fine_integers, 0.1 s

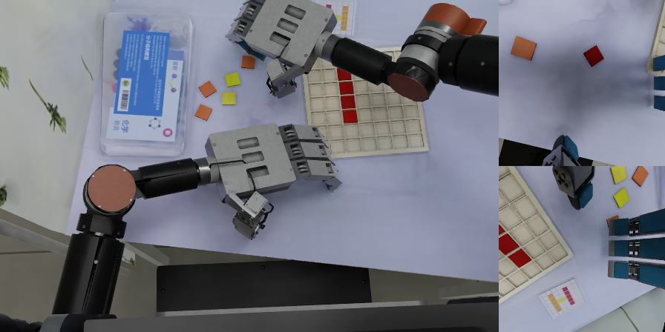R 529 -25 49, 9 -22 -97, -93 -38 0, 39, tips -99 -62 138, -101 -115 137, -76 -131 134, -49 -146 130. L 271 -3 33, -12 15 -98, 70 -69 -19, 142, tips -105 37 147, -155 202 129, -125 219 128, -94 234 127. Camera 85 36 907, 28 -1 -96, -4 -100 0
52901,-2458,4912,24797,-16705,3022,3939,-9903,-6175,13837,-10146,-11464,13699,-7558,-13123,13383,-4890,-14642,13005,27067,-303,3343,-27227,-11413,842,14169,-10485,3676,14688,-15478,20154,12930,-12498,21855,12807,-9425,23402,12700

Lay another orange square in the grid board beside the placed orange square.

52882,-2432,4937,24797,-16705,3021,7948,-9961,-5447,14236,-11663,-13661,14380,-8986,-15363,14101,-6229,-16928,13769,27061,-306,3349,-27234,-11410,855,14187,-10485,3678,14687,-15420,20067,12985,-12461,21795,12845,-9416,23385,12709
